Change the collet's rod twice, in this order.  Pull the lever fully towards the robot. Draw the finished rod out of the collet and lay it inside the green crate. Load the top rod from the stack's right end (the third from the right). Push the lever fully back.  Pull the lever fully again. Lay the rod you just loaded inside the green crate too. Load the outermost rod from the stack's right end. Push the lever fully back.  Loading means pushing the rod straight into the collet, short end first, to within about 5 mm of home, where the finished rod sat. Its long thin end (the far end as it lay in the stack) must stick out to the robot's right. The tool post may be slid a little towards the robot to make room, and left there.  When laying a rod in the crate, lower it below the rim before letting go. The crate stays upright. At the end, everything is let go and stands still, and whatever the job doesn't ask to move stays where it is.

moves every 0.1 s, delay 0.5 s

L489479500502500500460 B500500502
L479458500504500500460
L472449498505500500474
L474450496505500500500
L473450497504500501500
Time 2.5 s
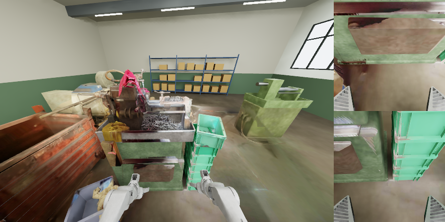C527 R564717353498585552600503500119e552612233 L448721346501588547600499499119e437611229 E500527

L474450497504500500500
L474449498505500500500
L475449497505501500500
L476449498505501500500
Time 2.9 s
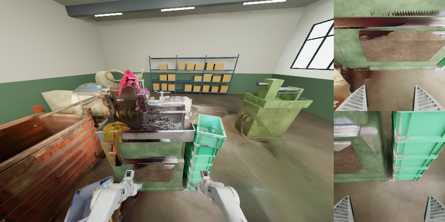C527 R564717353498585552600503500119e552612233 L439702347501585553600499499074e433609223 E500527

L475449498505500501500
L476449498504500501500
L476449498504501500500
L475448500505501500500
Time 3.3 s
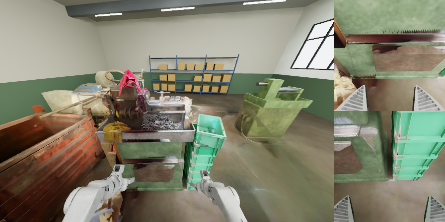C527 R564717353498585552600503500119e552612233 L428681346501581559600499499074e427606217 E500527

L477454500505501500500
L485471498
L482468498502500502500e463470493
L474457498503500502500
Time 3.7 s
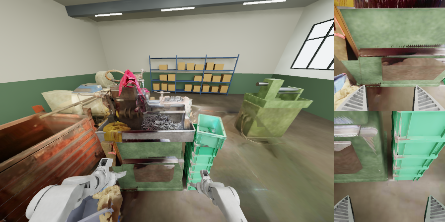C527 R564717353498585552600503500119e552612233 L417661346501577564600499499074e420601213 E500527

L470451498504500502500
L473451498504500501500
L473452498504500501500
L473453498504500501500
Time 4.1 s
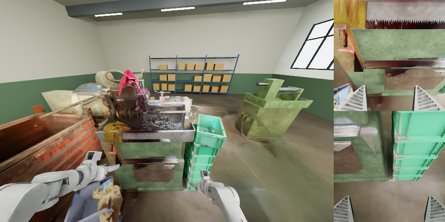C527 R564717353498585552600503500119e552612233 L411645346502573568600498498074e409593209 E500527

L473452498504500501500e482469492
L474452499504500501500e483468493
L474452500504500501500
L475452499504500500500
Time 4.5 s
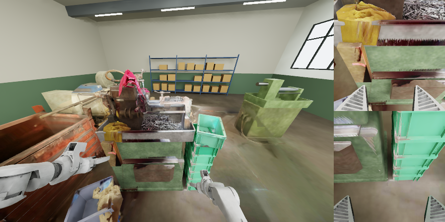C527 R564717353498585552600503500119e552612233 L399623346502568573600499499074e400582206 E500527

L475452499504500500500e488469494
L475452499504501500500e489466493
L476452499504501500500
L474452500504500501500
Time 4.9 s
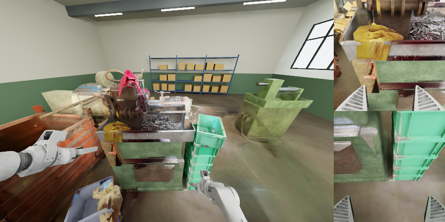C527 R564717353498585552600503500119e552612233 L388603345500563578600500499074e394570203 E500527

L473452500504500501500e492467496
L473451499504500500500e493463494
L473454499504500500500
L473453500504500500500
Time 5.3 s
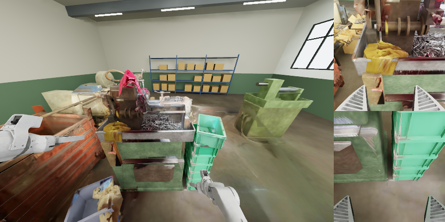C527 R564717353498585552600503500119e552612233 L378582345501557582600500498074e389559202 E500527

L485472501e497479500
L496493501e499487498
L500502500
hold
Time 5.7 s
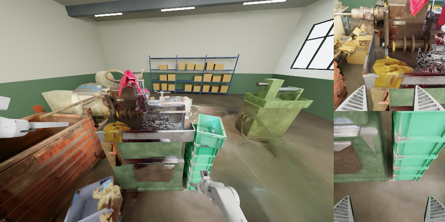C527 R564717353498585552600503500119e552612233 L367561344501551586600500499074e387549201 E500527

L498499500
hold
hold
R490481506503495500460
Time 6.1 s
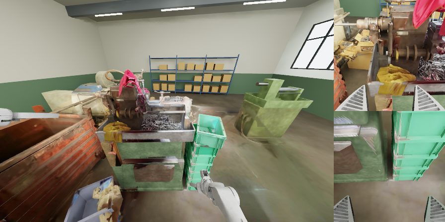C527 R564717353498585552600503500119e552612233 L364554345501550587600500498074e386543201 E500527

R481461511505489501460
R477453512506487501460
R480453511506487500460
R478453511506487500460
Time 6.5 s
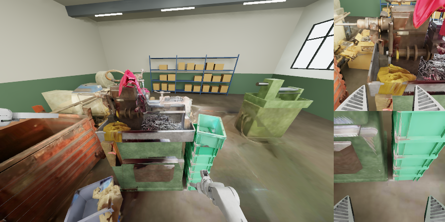C527 R564717353498585552600503500119e554612233 L364554345501550587600500498074e386543201 E500527

R478453512506487500471
R477453512506486500487
R477451514507486501500
R477450515507487501500
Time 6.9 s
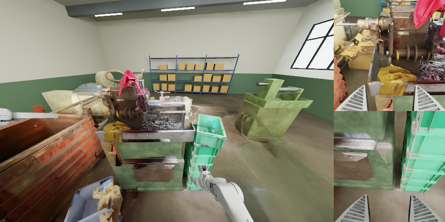C527 R555699359487580558599504516043e559612230 L363554345501550587600500498074e386543201 E500527

R476451514507487500500
R475451514507486500500
R476450515507486501500
R477450515507487501500
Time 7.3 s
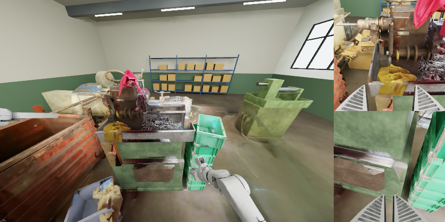C527 R546680364475575562594503534012e568613231 L363554345501550587600500499074e386543201 E500527

R477450515507487501500
R485469510504492500500
R496488505501497499500
R498499500
